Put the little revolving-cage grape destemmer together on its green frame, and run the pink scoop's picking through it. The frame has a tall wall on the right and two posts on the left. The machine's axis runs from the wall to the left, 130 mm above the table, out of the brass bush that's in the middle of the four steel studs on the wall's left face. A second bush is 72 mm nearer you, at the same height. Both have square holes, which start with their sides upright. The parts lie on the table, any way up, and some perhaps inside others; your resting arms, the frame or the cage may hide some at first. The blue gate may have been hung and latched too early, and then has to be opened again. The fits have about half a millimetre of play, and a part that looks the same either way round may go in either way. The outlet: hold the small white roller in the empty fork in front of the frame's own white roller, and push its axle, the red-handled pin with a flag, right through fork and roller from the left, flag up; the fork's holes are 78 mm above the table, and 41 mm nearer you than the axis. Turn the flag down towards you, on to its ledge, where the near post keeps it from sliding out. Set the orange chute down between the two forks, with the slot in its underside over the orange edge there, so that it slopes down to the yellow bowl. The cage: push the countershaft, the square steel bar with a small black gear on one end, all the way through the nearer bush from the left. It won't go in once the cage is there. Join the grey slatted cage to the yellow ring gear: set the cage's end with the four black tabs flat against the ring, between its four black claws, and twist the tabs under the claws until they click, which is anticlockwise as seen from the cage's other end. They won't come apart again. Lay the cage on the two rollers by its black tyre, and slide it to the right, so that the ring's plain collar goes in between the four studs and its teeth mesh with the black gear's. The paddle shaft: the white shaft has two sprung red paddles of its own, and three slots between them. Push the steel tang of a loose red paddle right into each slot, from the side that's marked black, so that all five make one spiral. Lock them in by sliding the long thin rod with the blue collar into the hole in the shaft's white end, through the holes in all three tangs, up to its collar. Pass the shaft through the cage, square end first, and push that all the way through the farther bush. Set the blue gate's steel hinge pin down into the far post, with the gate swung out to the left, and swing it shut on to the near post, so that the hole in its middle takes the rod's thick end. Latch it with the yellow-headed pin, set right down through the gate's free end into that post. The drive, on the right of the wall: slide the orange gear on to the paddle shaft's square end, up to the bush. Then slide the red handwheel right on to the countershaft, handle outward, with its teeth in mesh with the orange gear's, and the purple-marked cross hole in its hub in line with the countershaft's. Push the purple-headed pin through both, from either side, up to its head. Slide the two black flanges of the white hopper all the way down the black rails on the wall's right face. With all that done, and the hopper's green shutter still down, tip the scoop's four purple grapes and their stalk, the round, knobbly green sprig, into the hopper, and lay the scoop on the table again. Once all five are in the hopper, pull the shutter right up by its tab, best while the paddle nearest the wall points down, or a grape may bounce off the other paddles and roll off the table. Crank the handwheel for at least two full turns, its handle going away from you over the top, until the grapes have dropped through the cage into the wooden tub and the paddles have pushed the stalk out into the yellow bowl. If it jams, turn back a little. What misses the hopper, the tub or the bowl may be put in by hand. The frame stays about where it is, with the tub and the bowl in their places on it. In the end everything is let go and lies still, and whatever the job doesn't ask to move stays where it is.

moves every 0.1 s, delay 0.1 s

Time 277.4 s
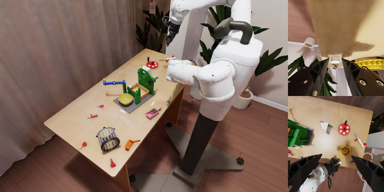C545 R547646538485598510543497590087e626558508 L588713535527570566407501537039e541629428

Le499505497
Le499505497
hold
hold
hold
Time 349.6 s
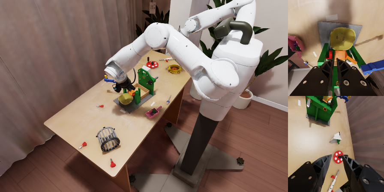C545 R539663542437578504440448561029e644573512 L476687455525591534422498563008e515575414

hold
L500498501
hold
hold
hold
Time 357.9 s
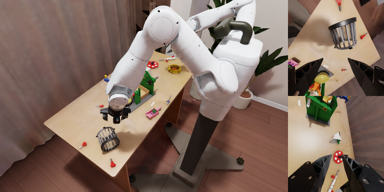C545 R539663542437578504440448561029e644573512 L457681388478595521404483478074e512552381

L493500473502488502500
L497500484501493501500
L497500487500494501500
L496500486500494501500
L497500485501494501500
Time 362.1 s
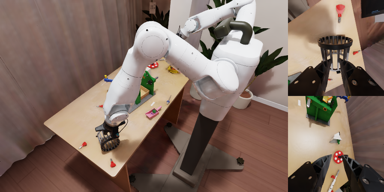C545 R539663542437578504440448561029e643573513 L449692375470594518414481453024e504561373

L500500500500500500477
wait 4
R509512504499500493532 L500490500
R518524509499501487532 L500480500
R515522510500501488520 L499479499
R516523509499500488500 L499489499
R519526511499501486500 L500497499
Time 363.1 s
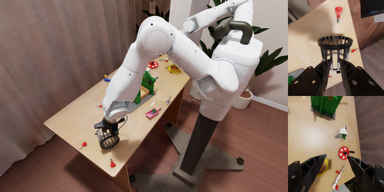C545 R546672545452587503432460562061e636571514 L449686375470594518414481453024e506557373

R515522509500501488500
R515523509500500488500
R519527510499500486500
R516523509499501488500
R515522508499501489500
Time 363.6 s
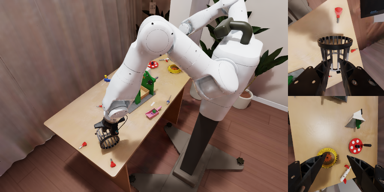C545 R555684550473596502426477563061e625571516 L449686375470594518414481453024e507556373

R516523509499500488500
R516522509500500488500
R508512505500500493500
R507510503500501495500
R507511504500501494500
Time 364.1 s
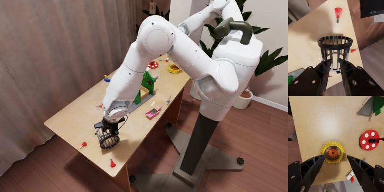C545 R561692554488599502424489564061e616574517 L449686375470594518414481453024e507556373

R508511504499500494500
R505508504500500496500e494508502
R504507503500500497500
R504507502499500497500
R505506502500500496500
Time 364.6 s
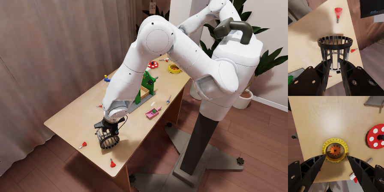C545 R564697556496600501423497564061e611577518 L449686375470594518414481453024e507556373

R503506502500500497500
R503506502500500497500
R502504501
hold
hold
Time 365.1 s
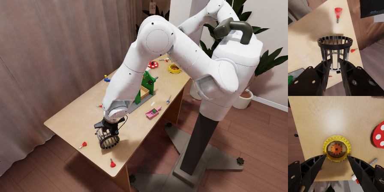C545 R566699556500600501423499564061e608579518 L449686375470594518414481453024e507556373

hold
R500510500
R500518500499500500500
R500516499
R499513500
R499512500
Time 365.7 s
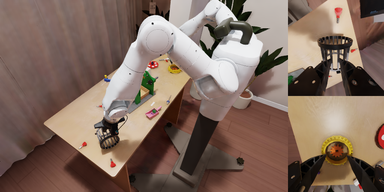C545 R565705556501600501423500564061e606583518 L449686375470594518414481453024e507556373

R500511499
R500507499
R499506500
R499507500
R499508500
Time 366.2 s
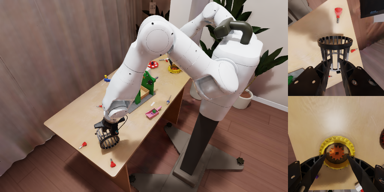C545 R566709556501600501423500564061e605586519 L449686375470594518414481453024e507556373

R499508500
R499506500
R499503500
R499500500
hold
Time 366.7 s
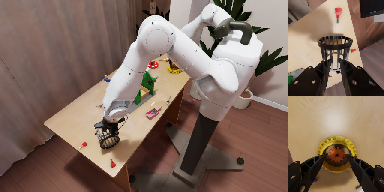C545 R566711556501600501423500564061e604588519 L449686375470594518414481453024e507556373

hold
hold
R500500499500500501527
R500500500500500501527
R501500500500500500515
R501500501500500500513
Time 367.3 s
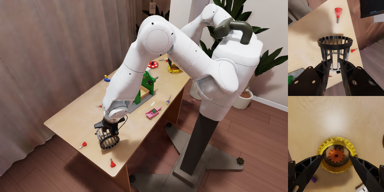C545 R565711556500600500423500564074e604588519 L449686375470594518414481453024e507556373

R501501501500500500513
R501500500500500500513
R501500500500500500513
R501500500500500500513
R500500500500500500513
R500500500500500500513
R499491498499500500513 L507494512501504501490
R497482497498500501513 L514488524501509502490
R495478497499500502513 L516485530502510503490
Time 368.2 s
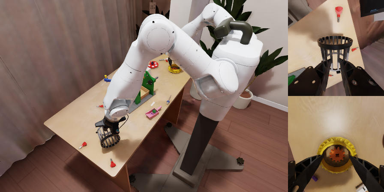C545 R565709555500600499423500564074e605586519 L451684377470593519412480456024e508555374

R490479489495501504513 L516485530503510503490
R485479480491501505513 L517485530503510503490
R480480478491501506513 L517485530502510503490
R479480477491501507513 L517485530502510502490
R479480475490501507513 L517484530502510502490
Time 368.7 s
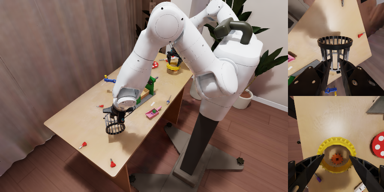C545 R559698546491599486424503565074e610581519 L460676393470591529406477474024e516547379

R479480476490501507513 L516484530503510503490
R478480475490501508513e513502502 L517485531503510503490
R479479475489501508513e514504502 L517485530502510503490
R480480476489501507513 L517485530502510503490
R479480476490501507513 L517485530503510503490
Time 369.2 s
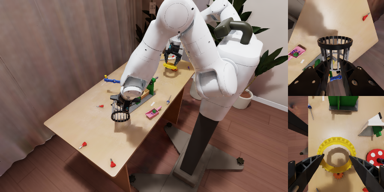C545 R549688534479592468425506566074e615581519 L468669408471588537404473490024e524542383

R479479475490501507513 L517485530503510503490
R479479475490501507513 L517485530502510503490
R479480476490501507513 L517485530502510503490
R480479475489501507513 L517484531503511503490
R481480475490501507513e507508502 L517484530503511502490
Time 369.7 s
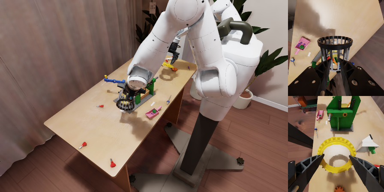C545 R540679523469583454426509567074e617581519 L476662421473585545405468504024e532538385

R481481475490501507513e507509502 L517485530502510503490e517494508
R480480474489501507513 L518485530502510503490e518494508
R481480475489501507513 L518485529502510503490
R481480475490500507513 L517484530503510503490
R481480475490500507513 L518485531503511502490
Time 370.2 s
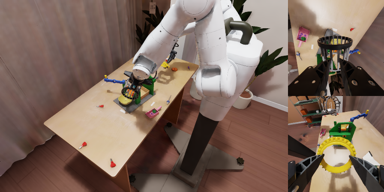C545 R529669509458567439426513566074e619584520 L485654437478582553410463521024e540535388

R481480475490501507513 L518485530502511502490
R481481475489501507513 L516484530503510503490
R481480475489501507513 L516483531503510504490
R482481475490501506513e499510502 L517484530502510503490
R481480474490500507513e499511502 L517484531502511503490
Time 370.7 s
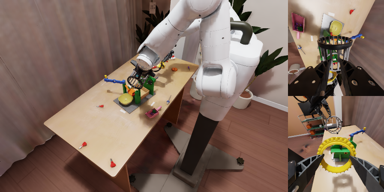C545 R521660498450551430426516565074e618587521 L494647450484580559416458534024e546533389

R481480475489501507513 L516484531503511503490
R483482477491501506513 L515485528503510503490
R489488484494500504513 L510490518502506502490
R490489487495500503513 L505495509
R490490487495500503513 L501498503
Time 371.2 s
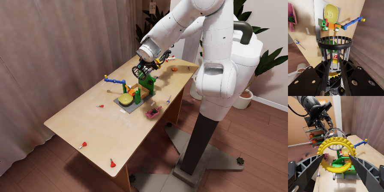C545 R513651487444534425426519564074e617590521 L500641462490577563423454545024e549532390

R491490486495500504513 L500498502
R492492489496500503513 L500498502
R494493491497500502513 L500498502
R494493493497500502513 L500499502
R495494493497500502513
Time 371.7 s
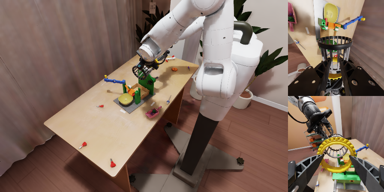C545 R510648483442527423425520563074e615591521 L500641462490577563423454545024e550532390

R495495493498500502513
R495494493498500502513
R496494493498499502513
R497496496499499501513 Le496500496
R498498498499500500513e501505501 Le496500496
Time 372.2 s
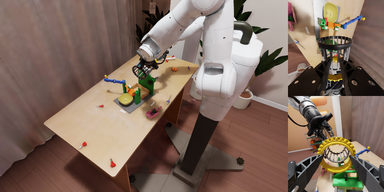C545 R508646481442523422425520563074e614592521 L500641462490577563423454544024e550532390

R499498499499500500513e502505501
R500499500500500501513
R500499499500500501513
R499498499500500501513
R499499500500500500513
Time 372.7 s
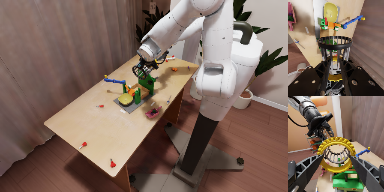C545 R508646480442523422425520562074e615593521 L500641462490577563423454545024e549532389

R499499500500500500513
R500499500500500500513
R500500499500500500513
R500500499500500500513
R500500500500500500513
R500500500500500500513
R498501498500500500513
R497502496500501501513
R496503494500501501513
R497503494500501501513
R498501496501500500513
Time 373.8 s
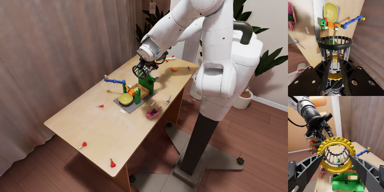C545 R506646479440522423425520564074e614593521 L500641462490577563423454544024e549532389

R500500498500500500513
R500500499500500500513
R500500499500500500513
R500500500500500500513
R500500500500500500513
R498501498500500500513
R496502496500500500513
R496502495500500500513
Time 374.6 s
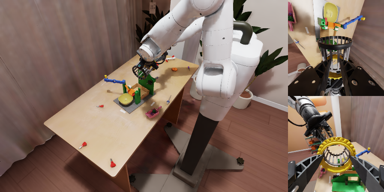C545 R505647478440523423426519564074e614593521 L500641462490577563423454544024e549532389

R496501495500500500513
R495501494500500500513
R496500495500500500513
R498500497500499500513
R499499497500499500513
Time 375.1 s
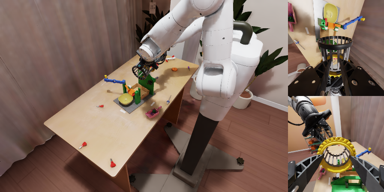C545 R504648476440523424426519564074e612593521 L500641462490577563423454544024e549532389

R500500500500500500513
R500500500500500500513
R500500500500500500513
R500500500500500500513
R499500499501499501513
R499500498502499503513
R499501498504499506513
R499500498506498507513
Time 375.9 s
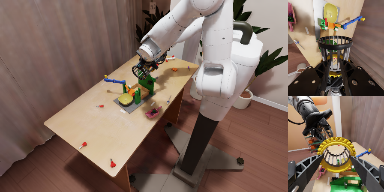C545 R504648476440523423425515564074e612593521 L500641462490577563423454544024e549532389

R500500498506497507513
R500499498506497508513
R500499498505498508513
R500499498505498508513
R500499498506497508513
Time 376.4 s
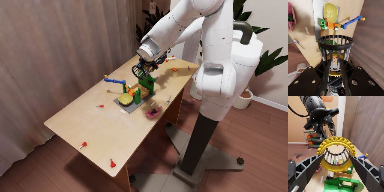C545 R503648476440523424421496561074e612593521 L500641462490577563423453544024e549532389

R500499498506497507513
R500499498505498507513
R500499498505498508513e503505501
R501499498506497508513
R500499498505497508513
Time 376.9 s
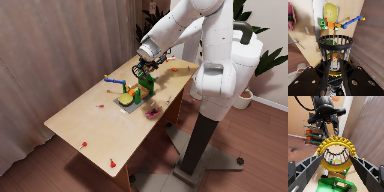C545 R503648476439523424420481557074e613594521 L500641462490577563423454544024e549532389

R500499498505497508513
R500499498506498508513
R500498498506498508513
R500500500500500500513
R500500500500500500513
